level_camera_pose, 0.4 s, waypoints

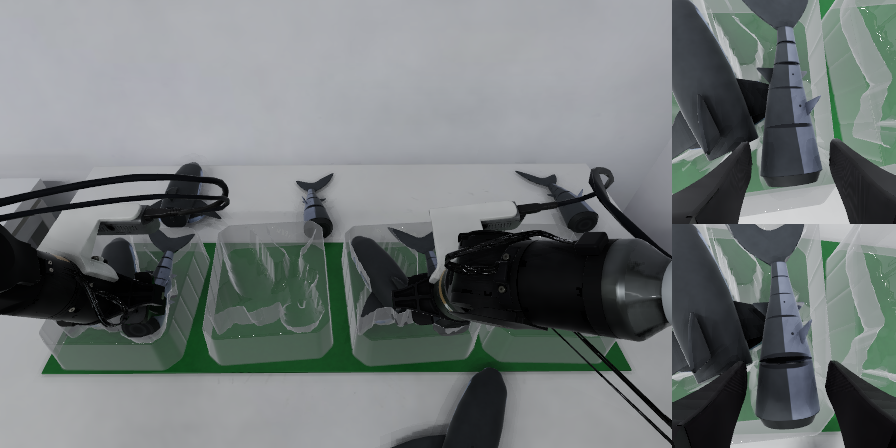R 142 430 307, 11 84 52, 99 -14 1, 54. L -243 424 292, 14 88 46, 99 -13 -6, 54. Camera 507, 0 70 72, 100 0 0
R535607327511584552599486501054 L439606323514588546599487494054

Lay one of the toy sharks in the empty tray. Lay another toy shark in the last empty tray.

R536606326511585552599487501054 L440603321517589543599484495054
